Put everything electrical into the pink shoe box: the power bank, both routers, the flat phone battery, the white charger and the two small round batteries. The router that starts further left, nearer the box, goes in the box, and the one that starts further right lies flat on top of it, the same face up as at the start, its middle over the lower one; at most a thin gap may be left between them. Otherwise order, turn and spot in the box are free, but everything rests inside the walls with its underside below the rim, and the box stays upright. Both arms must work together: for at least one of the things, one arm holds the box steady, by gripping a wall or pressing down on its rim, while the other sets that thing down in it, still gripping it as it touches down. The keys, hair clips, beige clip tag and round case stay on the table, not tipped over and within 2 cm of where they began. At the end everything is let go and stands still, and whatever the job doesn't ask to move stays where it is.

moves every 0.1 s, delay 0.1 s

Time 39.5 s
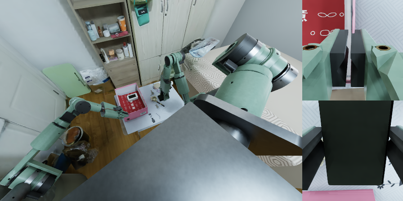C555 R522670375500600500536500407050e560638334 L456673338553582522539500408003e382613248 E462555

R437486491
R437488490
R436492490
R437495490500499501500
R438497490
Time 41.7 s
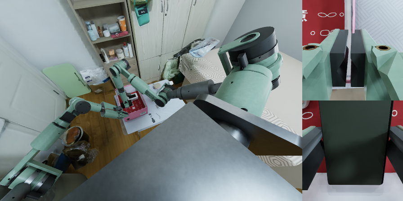C555 R450681364500600500539500408050e516621334 L456673338553582522539500408003e382613248 E462555

R501518499500499500500
R501516500e508504507
R500515499e507503509
R500512500
R501510500
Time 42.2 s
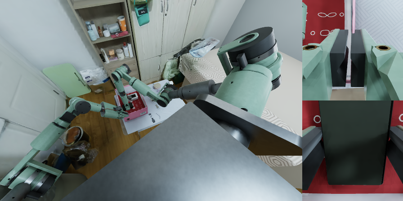C555 R450689363500600500540500408050e519623335 L456673338553582522539500408003e382613248 E462555

R500507500
R500506500
R500503500
Re502500506
Re502500506
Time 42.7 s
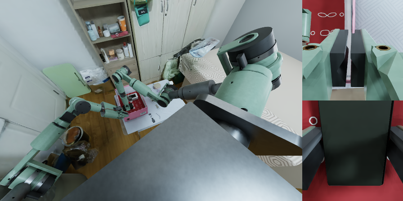C555 R450691363500600500540500408050e519623335 L456673338553582522539500408003e382613248 E462555

hold
hold
hold
R500500500500500500515
R500500500500500500515
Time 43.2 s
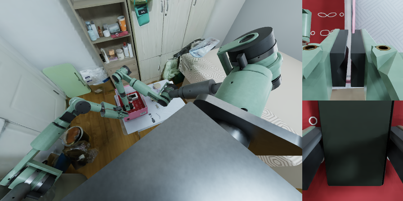C555 R450691363500600500540500408051e520623336 L456673338553582522539500408003e382613248 E462555

R501491500500500500512
R500482500
R500470500
R500461501e493491513
R503456504e495490517
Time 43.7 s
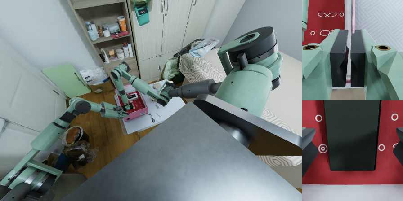C555 R451682363500600499540499408063e519622338 L456673338553582522539500408003e382613248 E462555

R509456507
R520466514500495500500
R529478520500490500500
R541490528500486500500
R548497533500483500500
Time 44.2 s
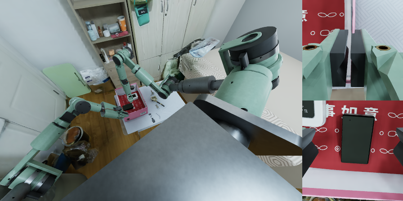C555 R462664371500600500553500415063e525620350 L456673338553582522539500408003e382613248 E462555

R552500535501479500500
R556502537501476499500
R555503537500476499500
R556503538500475500500
R557505538500474500500
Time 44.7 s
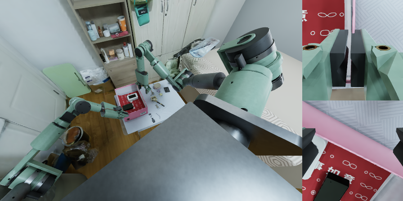C555 R488665389500600500582500443063e547622364 L456673338553582522539500408003e382613248 E462555

R557506538500473499500
R557507538500474499500e554493517
R557507537500475500500e554492512
R555507535500478500500
R554507535500479500500
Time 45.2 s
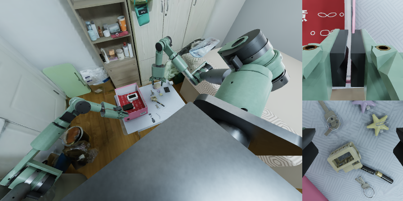C555 R517668408500600500600500491063e575618374 L456673338553582522539500408003e382613248 E462555

R546509530500484500500
R539511525500488499500
R526520516500490499500
R516527511500492500500
R506524504500496500500
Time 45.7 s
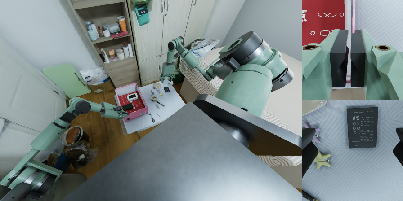C555 R536675421500600500598500518063e594613377 L456673338553582522539500408003e382613248 E462555

R502519500
R500510500
R501503500
hold
hold
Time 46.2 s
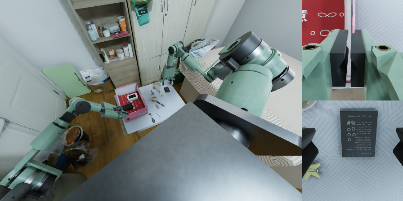C555 R537682422501600500598499520063e595614374 L456673338553582522539500408003e382613248 E462555

R502506496
R504513491
R505521491
R504525494
R503524496
R501520498
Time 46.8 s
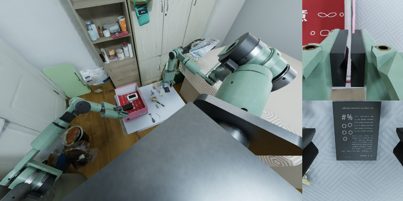C555 R539692419500600500598500520063e597617371 L456673338553582522539500408003e382613248 E462555

R500514500
R500511500
R500505499
hold
hold
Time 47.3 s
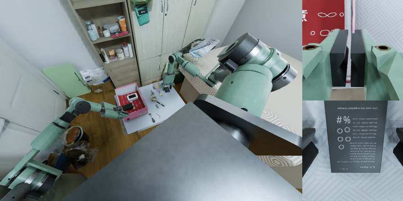C555 R539697419501600500598500520063e597618369 L456673338553582522539500408003e382613248 E462555

hold
R500500500500500501495
R500500501500500501495
R500501501500500500495
R499500501500500500492
R500500500500500500492
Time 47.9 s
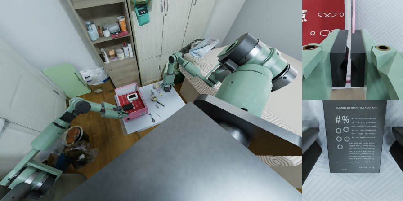C555 R540697419500600500598500520057e597619369 L456673338553582522539500408003e382613248 E462555

R500500500500500500492
R500500500500500500492
R500500500500500500492
R500500500500500500492
R500500500500500500492
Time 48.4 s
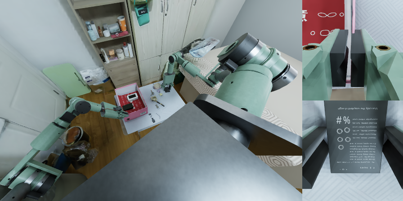C555 R539697419500600500598500520046e597618369 L456673338553582522539500408003e382613248 E462555

R500500500500500500495
R500493500500500500506
R500486500
R499477499
R496470498500502500500
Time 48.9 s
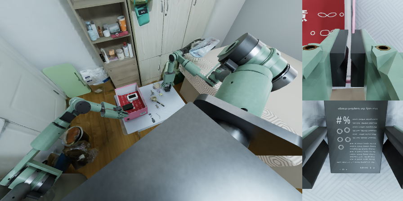C555 R540691418501600500598500520046e596618370 L456673338553582522539500408003e382613248 E462555

R486467493500507500500
R477465487500510500500
R464472479500514500500
R453477472500517500500
R446479468501520501500
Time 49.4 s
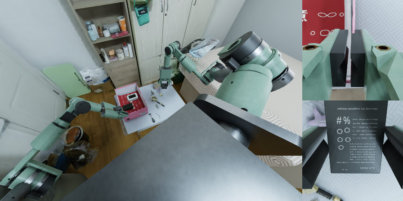C555 R525675409501600499600499496046e584619372 L456673338553582522539500408003e382613248 E462555

R445479468501522501500
R445481467500523500500
R443482466500525500500e433509480
R442486465500525501500e434507474
R442489464500525501500
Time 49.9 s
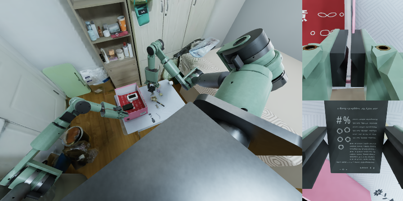C555 R499667394501600500589499455046e556623365 L456673338553582522539500408003e382613248 E462555

R443494464500524500500
R441496463500524500500
R444498465500522501500
R445499466500521501500
R450503468500518500500
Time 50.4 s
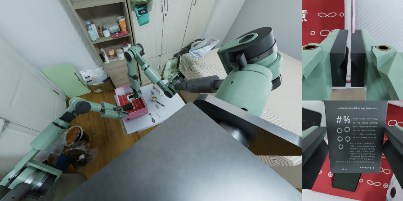C555 R466665373501600500556500417046e527622349 L456673338553582522539500408003e382613248 E462555

R454506471500514500500
R468515480500510500500
R478522486500507501500
R490521493500504500500
R497518496
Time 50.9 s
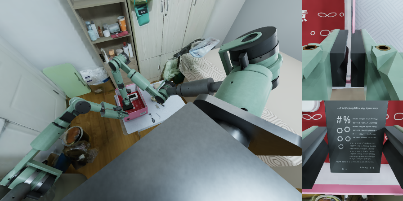C555 R451672364500600500541500409046e516619339 L456673338553582522539500408003e382613248 E462555

R500510499
R500503500
hold
hold
R500508500499501500508
R500516500
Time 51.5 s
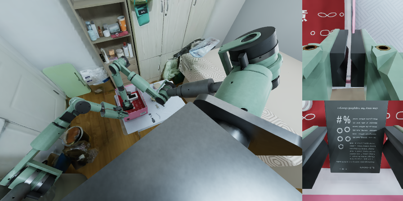C555 R451676364501600500540500408046e516620337 L456673338553582522539500408003e382613248 E462555

R500519500
R500519500
R500516499
R501514499e507504506
R500510500e507503508
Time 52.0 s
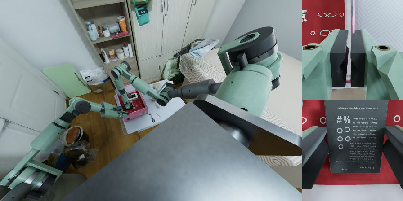C555 R451685364500600499539499408046e518622336 L456673338553582522539500408003e382613248 E462555

R500507500
R500503501
hold
hold
hold
R500500500500500500516
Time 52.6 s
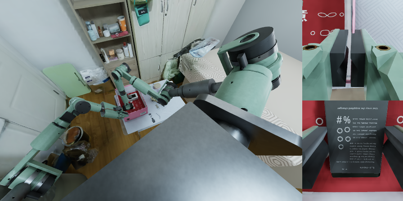C555 R451687364500600499539499408046e519622338 L456673338553582522539500408003e382613248 E462555

R500500500500500500516
R500491500500500500513
R500481500
R501469501
R501461501e495491513
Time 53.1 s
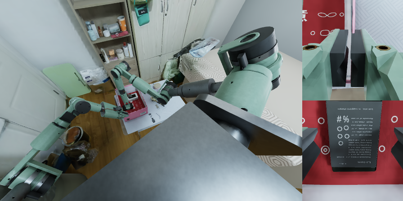C555 R451680364501600499539499408060e519621340 L456673338553582522539500408003e382613248 E462555

R508462507e500493518
R516464514
R529477523500501500500
R537487529500502501500
R546496536500503500500
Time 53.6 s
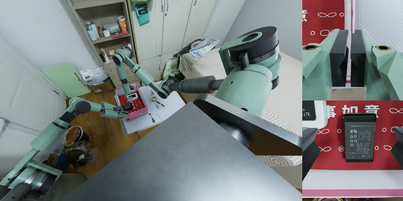C555 R460665371500600499538499408060e522619348 L456673338553582522539500408003e382613248 E462555

R550500538500503500500
R555502541501504500500
R555503541500505500500
R555503541500505500500e537505516
R554504541500505499500e536504514
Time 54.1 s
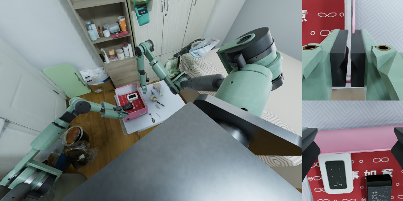C555 R487665391499600499532500405060e542623359 L456673338553582522539500408003e382613248 E462555

R554505541500505499500
R555505541500505500500
R555506541500505500500
R555506540500504500500
R554506541501504500500
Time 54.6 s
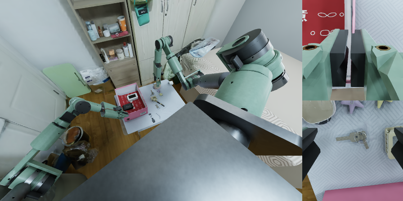C555 R518668415500600499524499403060e563622368 L456673338553582522539500408003e382613248 E462555

R553506540501505500500
R553505539500504500500e528491510
R552505538500504500500e525490511
R544508533500504500500
R538509528
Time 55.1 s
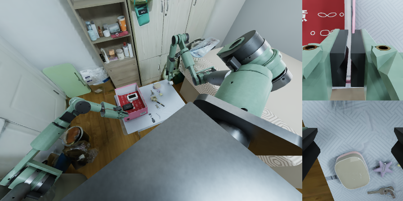C555 R545671435500600500517500401060e578618373 L456673338553582522539500408003e382613248 E462555

R525518519500502499500
R514527511
R507525504
R502519500
R500510500
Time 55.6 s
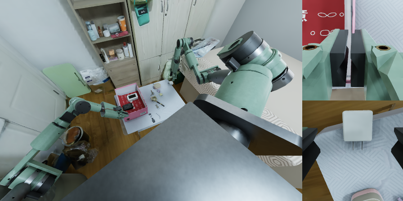C555 R552681440500600500515500401060e583617374 L456673338553582522539500408003e382613248 E462555

R500503500
hold
hold
R500507499500499500492
R500514497500499500492
R500519497500499500493
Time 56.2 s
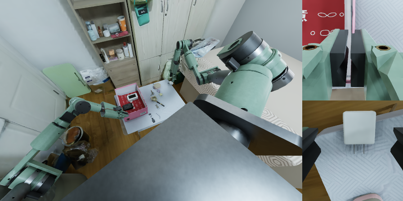C555 R552684440500600500516500401056e583618373 L456673338553582522539500408003e382613248 E462555

R500521499
R501518499
R500514499
R500511500
R500509500
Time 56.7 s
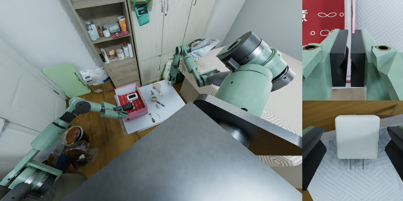C555 R552693440500600500517500401051e583620370 L456673338553582522539500408003e382613248 E462555

R500504500
hold
hold
hold
R500500500500500500495
R500501499500500500495
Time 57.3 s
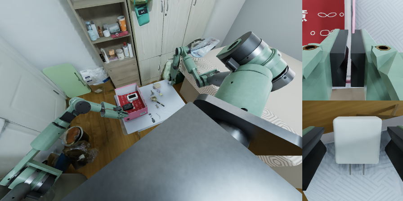C555 R552695440500600500517500401051e583620370 L456673338553582522539500408003e382613248 E462555

R500501499500500500492
R500500499500500500492
R500500499500500500492
R500500500500500500492
R500500500500500500492
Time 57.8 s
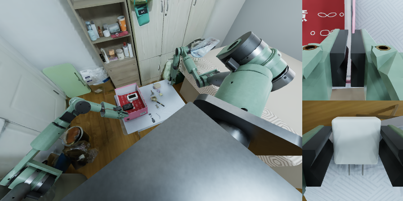C555 R552695439500600500517500401036e583621370 L456673338553582522539500408003e382613248 E462555

R500500500500500501492
R500500500500500501495
R501500500500500500495
R500493500500500500506
R500487500
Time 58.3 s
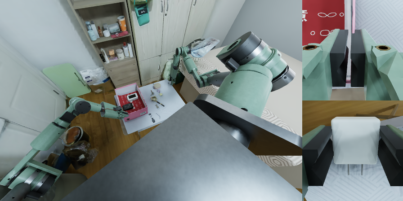C555 R552694439500600500517500401036e583620370 L456673338553582522539500408003e382613248 E462555

R498478499
R496470498
R486468494
R477469489500499500500
R463477481500497500500
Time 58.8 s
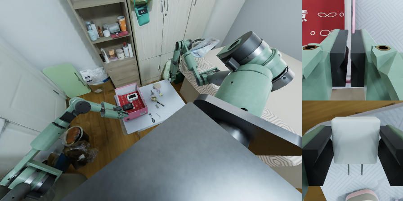C555 R549681437500600500517500401036e581619371 L456673338553582522539500408003e382613248 E462555

R454484476500497500500
R446486472500497500500
R443486471500496501500
R441486470500496501500
R442486470500496500500
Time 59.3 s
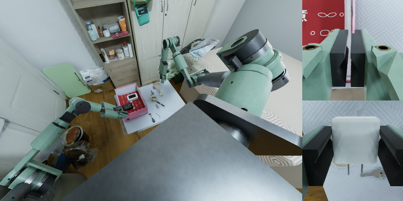C555 R523672423500600500522500402036e565621369 L456673338553582522539500408003e382613248 E462555

R443486470500496500500
R441487469500496501500e451498486
R441489469500495501500e451496484
R441491468500496500500
R441494469500496500500
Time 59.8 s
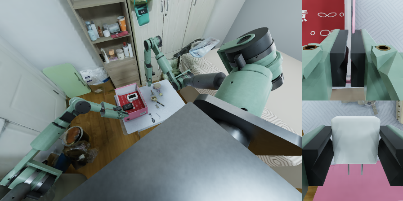C555 R489666406501600500529500404036e539619363 L456673338553582522539500408003e382613248 E462555

R441496469500495500500
R442498469500496500500
R441499469499496501500
R443499470499496501500
R446499471
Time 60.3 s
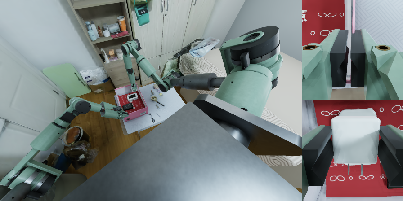C555 R459665390501600499536499407036e519613354 L456673338553582522539500408003e382613248 E462555

R456508476500498500500
R463516479500497500500
R476523486
R485528492
R494524496
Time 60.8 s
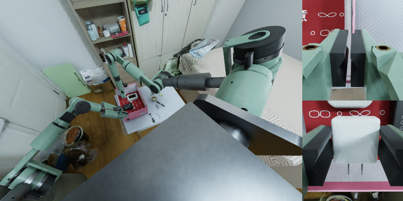C555 R442674381501600500539499408036e508608348 L456673338553582522539500408003e382613248 E462555

R498518498
R500510499
R500503499
hold
hold
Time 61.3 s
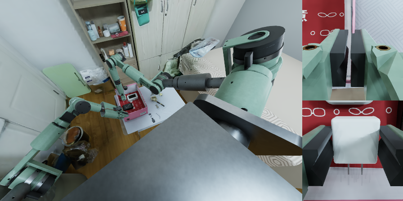C555 R442679381501600499539499408036e508609347 L456673338553582522539500408003e382613248 E462555

R500508500500499500508
R500516499
R501520499500499501500
R500520500
R500518499
R500514499
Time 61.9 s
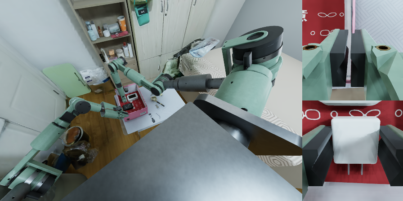C555 R441688381500600500539500408036e510611346 L456673338553582522539500408003e382613248 E462555

R500510500
R500508500
R500504500
hold
hold
